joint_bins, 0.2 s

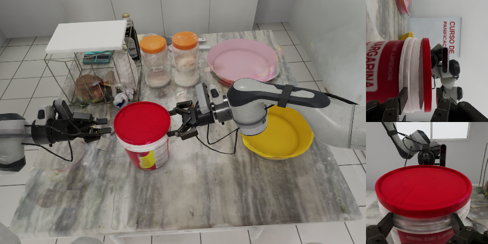R joints 128 -77 -107 -118 8 148 -105, 537 108 178, -12 96 -25, 99 12 0, 88. L joints 55 39 -20 -109 -56 82 56, 510 311 204, 13 -99 -1, 1 0 100, 47. Camera -7 7 861, 63 5 -78, 3 -100 -4

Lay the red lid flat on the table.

128 128 128 128 128 128 128 255 128 126 126 125 126 129 128 116
